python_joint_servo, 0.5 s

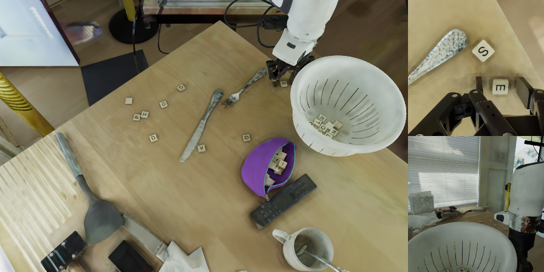R joints 15 24 3 -141 -6 164 17, 441 159 12, -1 0 -100, -13 99 0, 46. Camera 975 -79 721, -44 0 -90, 0 100 0
arm.servo_j([0.266, 0.416, 0.056, -2.463, -0.099, 2.868, 0.288])
arm.gripper.move(0.046)

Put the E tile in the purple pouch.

arm.servo_j([0.266, 0.412, 0.055, -2.463, -0.100, 2.864, 0.288])
arm.gripper.move(0.000)
